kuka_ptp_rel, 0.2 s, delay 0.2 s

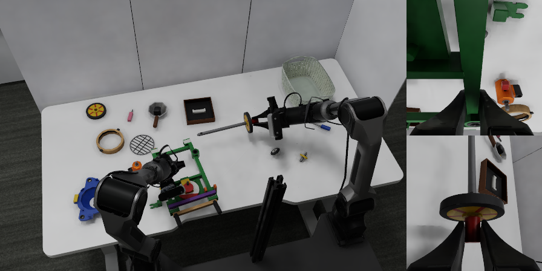R joints 5 108 -48 -82 -42 -12, 384 -134 97, 45 70 -56, 73 7 68, 16. L joints -29 79 -29 42 27 105, 257 218 85, 46 5 -88, -13 99 -1, 12. Camera -433 230 1231, 57 -12 -81, -21 -98 0

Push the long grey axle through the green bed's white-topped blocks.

R: PTP_REL {A1 0.05, A2 0.92, A3 -0.98, A4 -0.94, A5 -0.88, A6 -0.15}
R: GRIP(0.0)
L: GRIP(0.0)
